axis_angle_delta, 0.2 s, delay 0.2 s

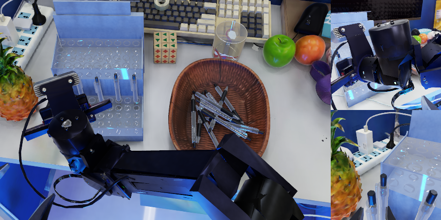R 433 173 118, 89 40 -21, 41 -91 1, 21. L 216 185 185, 83 -55 -2, -55 -83 -1, 88. Camera -3 -1 724, 55 -5 -83, -4 -100 4

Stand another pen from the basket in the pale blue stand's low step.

right position: -1.3 -1.7 1.2; rotation: 0.68 0.71 -0.18 7.7; gripper: 2.1
left position: 0.0 0.0 0.0
